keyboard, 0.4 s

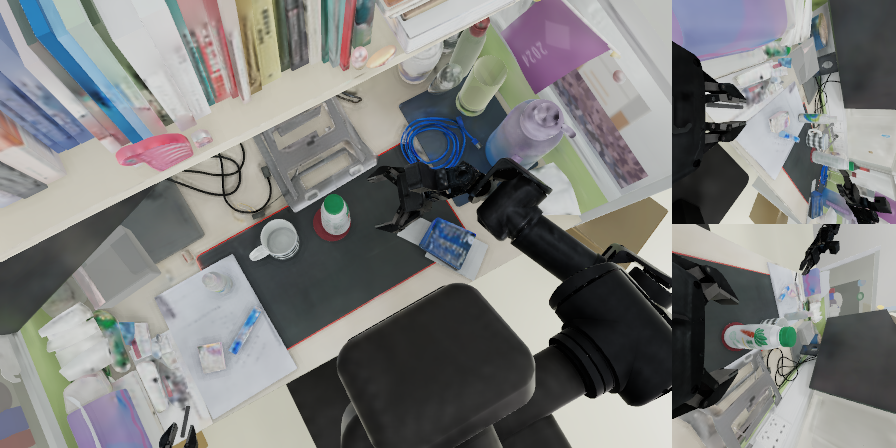R 75 1015 240, -85 50 -13, -15 0 99, 94. L -318 1095 -226, 9 53 84, 99 0 -11, 31. Camera 1154, 0 98 19, 100 0 0

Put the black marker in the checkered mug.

L> a5 f3 s11 q1 x3
